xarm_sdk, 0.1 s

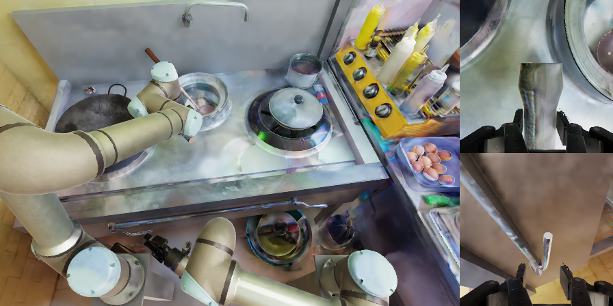R 153 344 -117, 51 86 -1, -35 20 -91, 44. L 556 210 109, 6 -3 -100, 67 -74 7, 43. Camera -86 13 944, 53 0 -85, 0 -100 1
right.set_servo_cartesian([153.1, 344.3, -117.2, -90.4, 24.0, -31.1])
right.set_gripper_position(430)
left.set_servo_cartesian([556.5, 209.8, 109.4, 176.3, -1.5, 41.9])
left.set_gripper_position(419)

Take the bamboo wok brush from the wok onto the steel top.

right.set_servo_cartesian([153.1, 344.2, -117.4, -90.4, 23.9, -31.0])
left.set_servo_cartesian([510.5, 139.4, 61.5, 180.3, -0.2, 38.2])
left.set_gripper_position(24)
